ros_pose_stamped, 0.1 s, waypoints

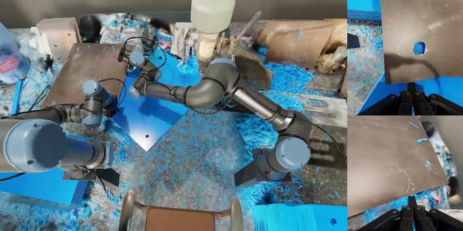R 670 286 18, 62 31 -72, 78 -36 51, 1. L 296 334 33, 20 -2 -98, 97 -11 20, 1. Camera -228 -15 1005, 45 2 -89, 1 -100 -2
right_pose: {position: {x: 0.6698, y: 0.2861, z: 0.0180}, orientation: {x: 0.738, y: 0.563, z: 0.366, w: 0.067}}
right_gripper: {position: 0.0006}
left_pose: {position: {x: 0.2965, y: 0.3340, z: 0.0326}, orientation: {x: 0.742, y: 0.663, z: 0.068, w: 0.075}}
left_gripper: {position: 0.0006}

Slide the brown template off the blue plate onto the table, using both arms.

right_pose: {position: {x: 0.6645, y: 0.2893, z: 0.0179}, orientation: {x: 0.741, y: 0.561, z: 0.363, w: 0.066}}
right_gripper: {position: 0.0000}
left_pose: {position: {x: 0.2910, y: 0.3456, z: 0.0322}, orientation: {x: 0.745, y: 0.660, z: 0.061, w: 0.070}}
left_gripper: {position: 0.0000}
